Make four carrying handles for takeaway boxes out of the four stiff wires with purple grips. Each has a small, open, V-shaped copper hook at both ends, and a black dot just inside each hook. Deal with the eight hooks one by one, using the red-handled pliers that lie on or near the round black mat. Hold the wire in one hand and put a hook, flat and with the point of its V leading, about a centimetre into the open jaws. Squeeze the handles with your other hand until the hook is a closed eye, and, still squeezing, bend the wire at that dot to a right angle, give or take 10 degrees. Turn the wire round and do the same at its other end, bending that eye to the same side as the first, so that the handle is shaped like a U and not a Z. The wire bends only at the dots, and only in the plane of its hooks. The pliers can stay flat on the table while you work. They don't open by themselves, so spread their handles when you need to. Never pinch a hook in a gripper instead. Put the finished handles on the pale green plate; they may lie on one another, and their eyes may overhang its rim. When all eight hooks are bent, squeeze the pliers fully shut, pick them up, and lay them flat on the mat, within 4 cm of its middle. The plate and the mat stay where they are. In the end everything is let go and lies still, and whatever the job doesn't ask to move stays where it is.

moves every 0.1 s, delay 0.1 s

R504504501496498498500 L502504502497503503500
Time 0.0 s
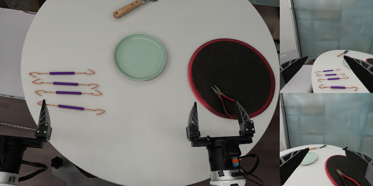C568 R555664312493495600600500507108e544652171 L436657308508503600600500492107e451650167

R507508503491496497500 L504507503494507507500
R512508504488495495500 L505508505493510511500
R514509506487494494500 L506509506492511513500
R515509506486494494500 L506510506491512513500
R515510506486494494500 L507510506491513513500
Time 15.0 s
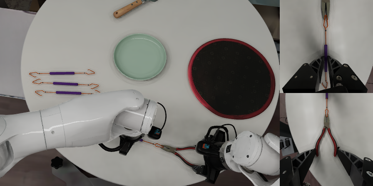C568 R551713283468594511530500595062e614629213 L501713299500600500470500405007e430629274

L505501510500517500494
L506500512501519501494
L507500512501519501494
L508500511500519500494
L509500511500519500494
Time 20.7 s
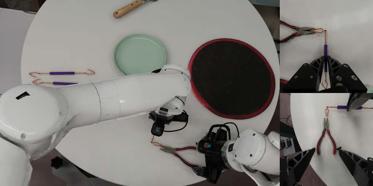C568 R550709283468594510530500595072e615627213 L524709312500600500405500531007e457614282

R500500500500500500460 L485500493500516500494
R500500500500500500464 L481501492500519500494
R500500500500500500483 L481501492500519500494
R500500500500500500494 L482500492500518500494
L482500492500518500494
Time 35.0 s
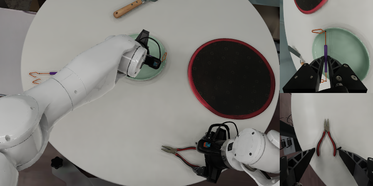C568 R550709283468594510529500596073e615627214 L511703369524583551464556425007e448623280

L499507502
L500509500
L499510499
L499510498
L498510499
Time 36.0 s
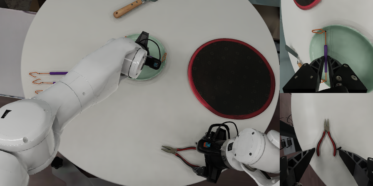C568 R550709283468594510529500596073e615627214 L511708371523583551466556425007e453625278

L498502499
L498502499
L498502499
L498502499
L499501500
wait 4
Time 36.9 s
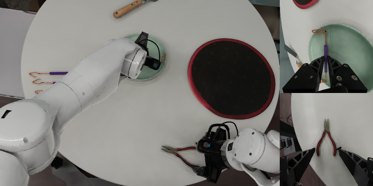C568 R550709283468594510529500596073e615627214 L511709370523583551465556425007e453625278

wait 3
R500500500500500500460 L500500500500500500520
R500500500500500500460 L500500500500500500520
R500501500500500500466 L498495497500500500514
R500500500500500500484 L497491494
R500500500500500500494 L489486491499499500500
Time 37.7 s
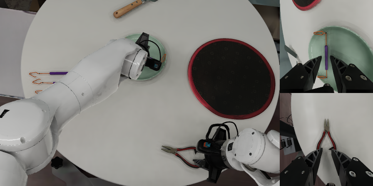C568 R550709283468594510529500596027e615627214 L511708369523583551465556425025e450625279

L483484487497497500500
L475490486495496501500
L470497486493495502500
L466500485492494502500
L467499486492494502500
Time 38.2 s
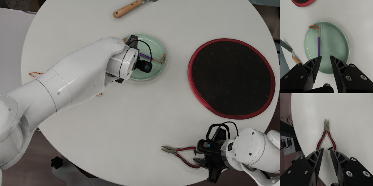C568 R550709283468594510529500596024e615627214 L501704361518588544469548418025e437622279

L466499486492493502500
L467499486492493502500
L467500485491494502500
L467500486492494502500
L467500486492493502500
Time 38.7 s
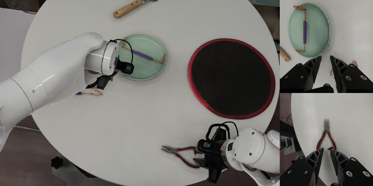C568 R550709283468594510529500596024e615627214 L484705353511595531477532408025e427619277

L467500484492494502500
R501501500 L467500485492494502500e482500493
L466501485492493502500e484501492
R502502500 L467501485492493501500
R502502500 L469501485492494502500
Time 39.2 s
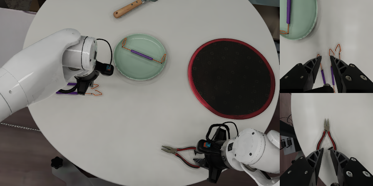C568 R550709283468594509528500596024e615627214 L468705344505599516486517402025e419618274

R501502500 L480500492495496501500
R501503500 L484499493496497501500
R501504500 L482500492495497501500
R501505500 L482500493496496501500
R500504500 L485500494497497501500
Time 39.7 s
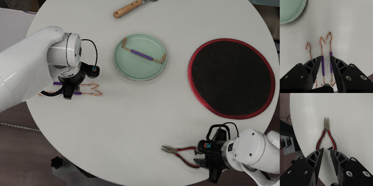C568 R551711283468594509529500596024e615627214 L458706338502600506492506400025e415617273

R500502500 L491499497
R500502501 L493499498499499500500
R500503501 L493500497498498500500
R500503501 L492500496
R500503501 L492500497498498501500
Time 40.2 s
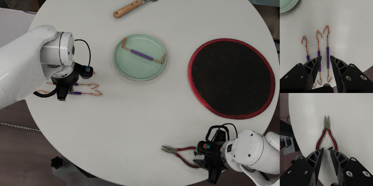C568 R551712283468594509529500596024e614628214 L454706336501600503495503400025e413616272

R500503501 L492500496
R500503501 L493499497499498500500
L495499498
L497499500
L500499500
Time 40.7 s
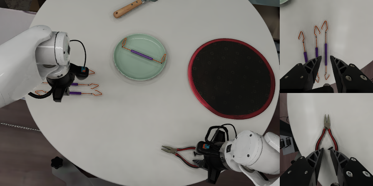C568 R551713283468594509529500596024e614629214 L451706335500600500497500400025e412616271

hold
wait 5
R500500500500500500529 L500506500
R500500500500500500529 L500511500
R500500500500500500516 L500513499
L501511499
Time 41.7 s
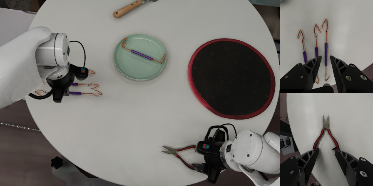C568 R551713283468594509529500596049e614629214 L451708335500600501498501400025e413617271

L501508500
L501507499
L501508499
L501510499
L501509499
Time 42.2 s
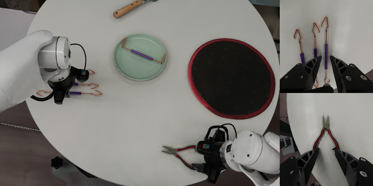C568 R551713283468594509529500596049e614629214 L451711335500600501498501400025e414618271

L501506499
L501503499
L501502500
L501502500
L501502499
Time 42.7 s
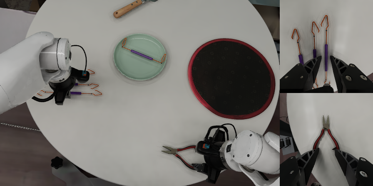C568 R551713283468594509529500596049e614629214 L451713335500600501498501400025e414619271

L500502499
hold
hold
hold
R500499500500500500494 L500500500499500500474
R500498500500500500494 L500500500499500500474
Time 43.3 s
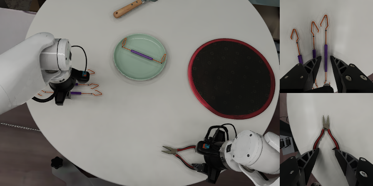C568 R551713283468594509529500596049e614629214 L451713335500600500498500400019e415619271

R500490499 L501499500500500500488
R500484499 L500498500500500500494
R500489500 L500493500500500500494
R499496499 L500487500500500501494
R499499498 L508487494500502500494
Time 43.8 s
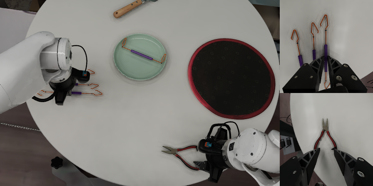C568 R551709284468594510529500596044e615626214 L451712335500600500498500400007e414619271

L514490488500503500494
L520495482500504500494
L524497480500505500494
L526499479500505500494
L526500478500505500494
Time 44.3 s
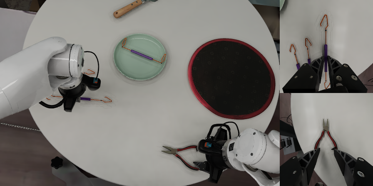C568 R551709283468594510529500596044e615626214 L460708327500600500492500400007e413618271

L527500478500505500494
L528500478500505500494
L527500477500505500494
L527500477500506500494
L528500478500506500494
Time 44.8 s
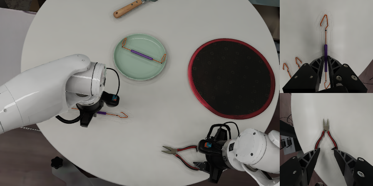C568 R551709283468594510529500596044e615626214 L474708316500600500484500401007e415619271

L528500478500505500494
L528500477500505499494
L528499477500506499494
L526500479500505500494
L523500482500504500494
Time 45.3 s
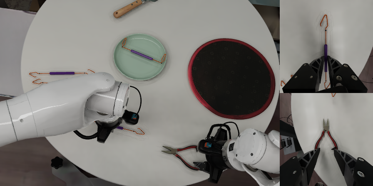C568 R551709283468594510529500596044e615626214 L487708305500600500476500403007e419621273

L518501486500504500494
L514504491
L512506493
L510506495
L508505496
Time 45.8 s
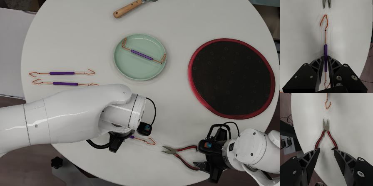C568 R551709283468594510529500596044e615626214 L495709300500600500472500404007e424623274

L505503498
L504504498
L504505499e504509497
L505506498
L506505498
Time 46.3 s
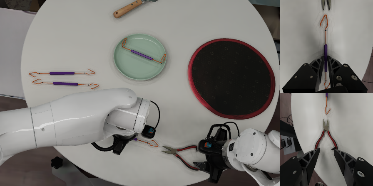C568 R551709283468594510529500596044e615626214 L497711299500600500471500404007e426626274

L504503500
L502501500
hold
hold
hold
R500501500500500500540 L504500498
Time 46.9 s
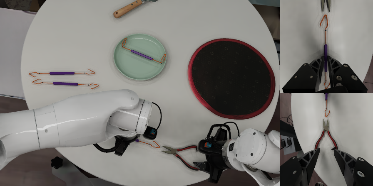C568 R551709283468594510529500596044e615626214 L498713299500600500472500404007e427627274

R500502500500499500540 L507500496
R500502500500498500530 L510500495
R501502501500499500512 L510500496
R501502501 L507500498
R501504501 L502501500
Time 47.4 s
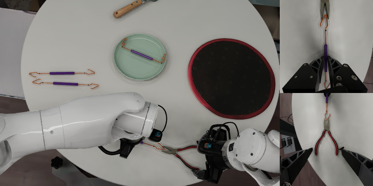C568 R551710283468594509527500596088e615626214 L502712297500600500472500404007e430628274

R500507501
R500506501
R500506501
R500507502
R500506501
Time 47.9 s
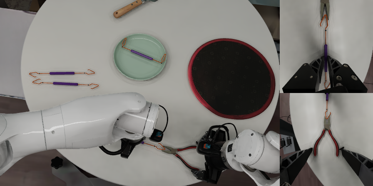C568 R551712283468594509527501596088e614628214 L502713297500600500472500404007e430628274

R500502501
hold
hold
hold
R500500501501499500460
R500500501501499500460
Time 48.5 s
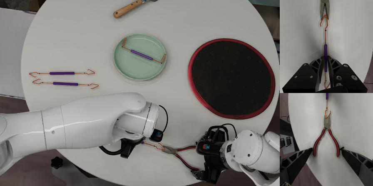C568 R551713283467594509527500596081e614628214 L502713297500600500472500404007e430628274

R501501500500500500460
R500500500500500500460
R500500500500500500460
R500500500500500500460
L503499504500509500494
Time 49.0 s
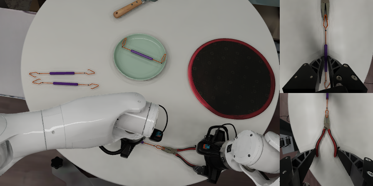C568 R551713283468594509527500596063e614628214 L502713297500600500472500404007e430628275

L505499509500517500494
L506499510500519500494
L507499510500518500494
L508499510500518500494
L509499510500519500494
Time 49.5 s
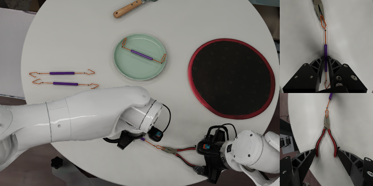C568 R551713283468594509527500596063e614628214 L504713302500600500445500417007e434624277

L510499509500519501494
L510499508500518501494
L511500508500518500494
L511500507500519500494
L512499506500519500494
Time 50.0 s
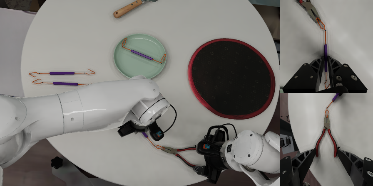C568 R551713283468594509527500596063e614628214 L509713307500600500419500441007e440621280

L512499505500518500494
L513500505500518500494
L514500504500519500494
L514499503500519500494
L514499502500518500494
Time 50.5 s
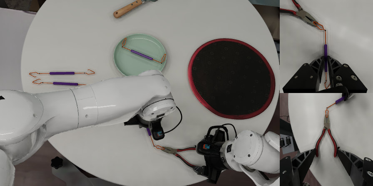C568 R551713283468594509526500596063e614628214 L514713310500600500404500472007e447619281

L514500501500518500494
L515500501501519500494
L514500500501517500494
L511499499500514500494
L509499499500511500494
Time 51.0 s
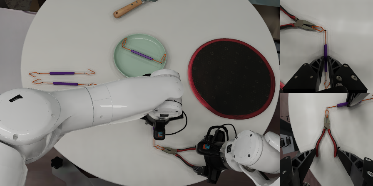C568 R551713283467594509526500596063e614628214 L521713311500600500400500505007e454617282

L506500499500506500494
L506500499500506499494
L508500499500509499494
L508499498500511500494
L507499499500509500494
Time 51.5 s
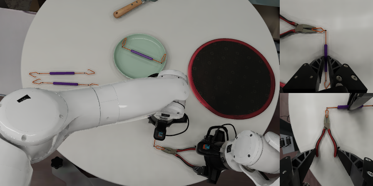C568 R551713283467594509526500596063e614628214 L524713310500600500402500521007e457616282

L504500499500504500494
L502500500
hold
hold
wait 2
R500500500500500500514 L501499501
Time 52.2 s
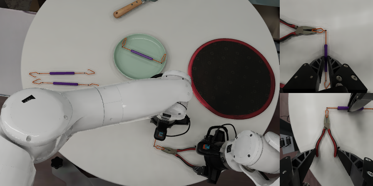C568 R551713283467594509526500596063e614628214 L525713310499600500403499526007e459616282

R500500500500500500511 L501499502
R500497500500500500508 L500497503
R499494498 L496495504
R499490498 L494490504
R498488497 L493487504
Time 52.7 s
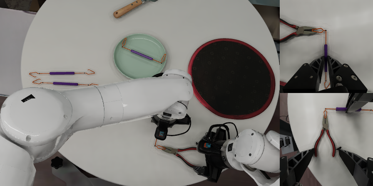C568 R551711284468594510527499596072e615628214 L525711310500600499404500527007e459615282

R498493497 L495491504
R498498496 L497497503
R499501496 L497500502
R499500497 L497500502
R498500497 L497499502
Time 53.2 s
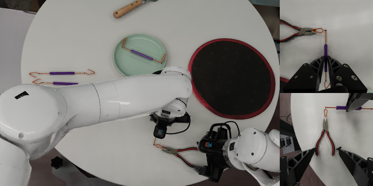C568 R551709284468594510527499596072e615626214 L525709310500600500404500527007e457614282

R498500497 L497499502
R499500497 L498500502
R499501498
hold
hold
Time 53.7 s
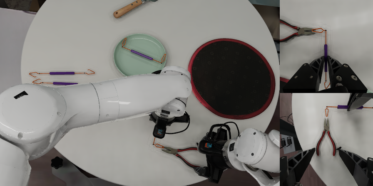C568 R551709283468594509527500596072e615626214 L524709311500600500404500526007e456613283

hold
hold
R500500500500500500460 L492500497500508500494
R500500500500500500460 L485500493500516500494
R500500500500500500465 L482500491500519500494
R500500500500500500484 L482500491500519500494
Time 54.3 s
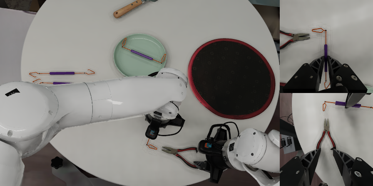C568 R551709283468594509527500596034e615626214 L520709309500600500409500541007e452612283

R500500500500500500494 L483500491500519500494
L483500492500519500494
L484500492499519500494
L484500492499519501494
L485500492500519501494
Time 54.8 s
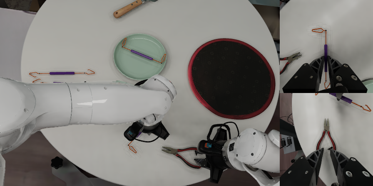C568 R551709283468594509527500596024e615626214 L512709305500600500429500570007e444609284

L486500491500519500494e492483502
L487501492499519500494e495480503
L485500495500520501494
L486502493500519501494
L487503493500518501494e500482502
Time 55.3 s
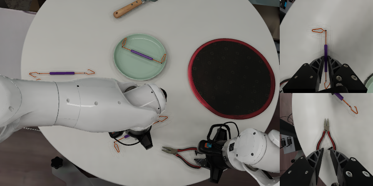C568 R551709283468594509527500596024e615626214 L506709302500600500459500591007e440603284

L488505493500519500494e507476503
R501501500 L488505495500520501494
R501502500 L489506494500520502494
R501502500 L492505495500519501494
L495503496499511501494e516481501
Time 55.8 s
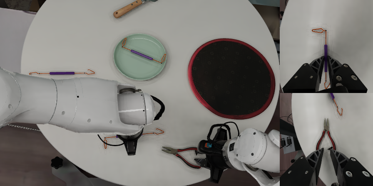C568 R551709283468594509527500596024e615626214 L501711299501600500493500600007e441595285

R501504499 L496502497500510501494e518481501
R501507499 L495502498501516501494
R500506499 L495503496500512501494
R500506500 L496502497500511501494
R500507501 L498501497500514501494
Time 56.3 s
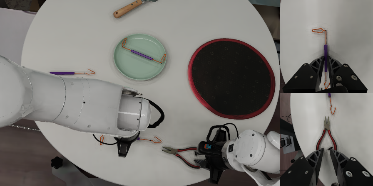C568 R551712283468594509526500596024e615627214 L499712298501600500514499599007e447589285

R500506500 L497500498500513501494
R500503500 L498500498499506500494
L499500498
hold
hold
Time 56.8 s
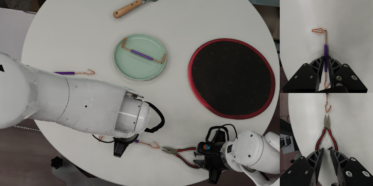C568 R551713283468594509527500596024e614628214 L498713298501600500527500596007e449587285

hold
R501500501500501500529
R500500500500501500529
R500499500500501500517
hold
hold
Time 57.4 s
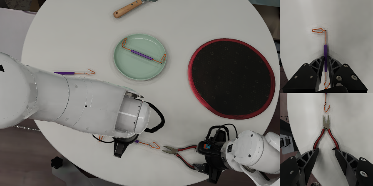C568 R551713283468594510527500596050e614628214 L498713298501600500527500596007e449587285

hold
R500499500500500500494
R500498500500500500494
R500491500
R500484500
R500489501
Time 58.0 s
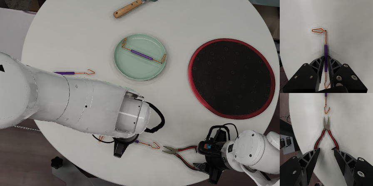C568 R551711283468594509528500596045e615627214 L498713298501600500527500596007e449587285

R501497500
R501500499
hold
hold
hold
R500500501500500500540 L502500500
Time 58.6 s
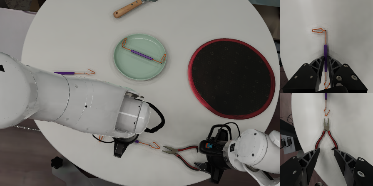C568 R551709283468594509528500596045e615626214 L498713298500600500527500596007e449587285

R500501501500500500540 L505501500
R500502500500499500530 L508501499
R500503500500500500511 L510500497
L507500498
R501504500 L506500499
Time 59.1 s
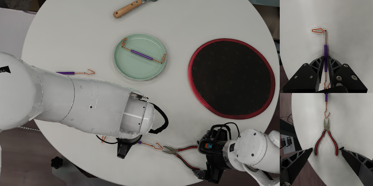C568 R551710283468594509527500596088e615626214 L501712297500600500527500596007e451587285

R501507500 L506501499
R500506500 L506501499
R500506500 L504500500
R500507501 L502500500
R500506500
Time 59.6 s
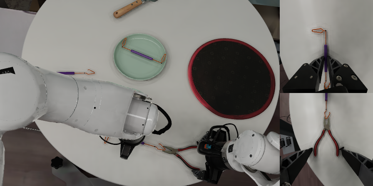C568 R551712283468594509527500596088e615627213 L503713297500600500527500596007e452588285

R500503501
hold
hold
hold
hold
R500500500500500500460
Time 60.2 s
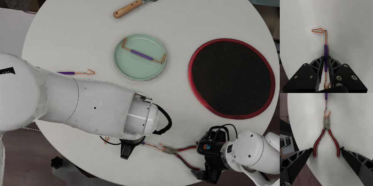C568 R551713283468594509528500596088e614628213 L503713297500600500527500596007e452588285

R500500500500500500460
R500500500500499500460
R500500499500499501460
R500500499500500501460
R500500499500500500460
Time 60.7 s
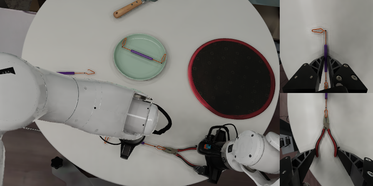C568 R552713283467594509527500596063e614628214 L503713297500600500527500596007e452588285

hold
hold
hold
L499500495500492500494
L498500489500484500494
L498500487500481500494
